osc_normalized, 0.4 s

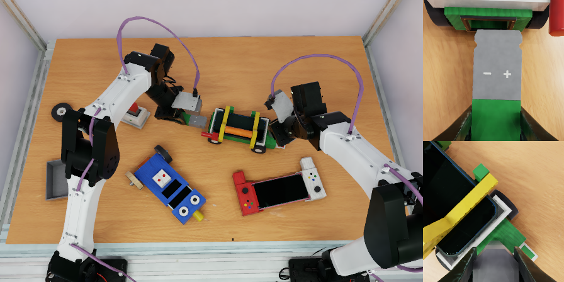R 380 -192 88, 42 27 -87, 53 -85 -1, 30. L 432 71 49, -13 -46 -88, -97 23 3, 34. Camera 0 -3 863, 40 -1 -92, -1 -100 1

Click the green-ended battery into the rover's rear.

[0.000, 0.000, 0.000, 0.000, 0.000, 0.000, 0.67, -0.006, -0.023, -0.043, 0.000, 0.000, 0.000, 0.58]
